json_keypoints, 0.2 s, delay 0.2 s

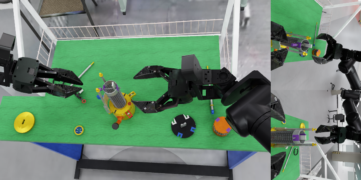R 439 -48 201, 1 97 -23, 100 -1 0, 70. L 434 99 230, 1 -87 -50, -98 -10 16, 15. Camera 160 -200 874, 38 19 -91, 10 -98 -16
{"right": {"points": [438.5, -164.8, 228.5, 394.0, -47.8, 200.9, 484.3, -48.4, 200.5]}, "left": {"points": [432.5, 202.7, 290.2, 416.2, 96.9, 233.2, 450.8, 100.6, 227.4]}}

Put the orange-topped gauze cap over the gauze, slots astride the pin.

{"right": {"points": [412.3, -207.6, 215.3, 380.3, -87.4, 183.8, 470.4, -98.0, 182.6]}, "left": {"points": [402.4, 229.0, 310.4, 393.4, 128.3, 243.4, 428.8, 133.7, 240.1]}}
